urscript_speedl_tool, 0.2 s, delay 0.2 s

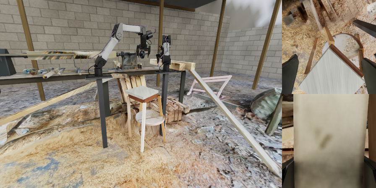R 270 170 1948, -28 73 62, 93 4 38, 70. L 25 61 1416, 4 85 52, 100 1 -8, 87. Camera 214, 0 31 95, 100 -1 0

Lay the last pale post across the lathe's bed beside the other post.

speedl(in_tool([-0.029, -0.010, 0.033, -0.01, -0.14, 0.00]), a=5) # right
rq_move(113) # right
speedl(in_tool([0.003, -0.003, 0.008, 0.00, 0.02, 0.00]), a=5) # left
rq_move(0) # left
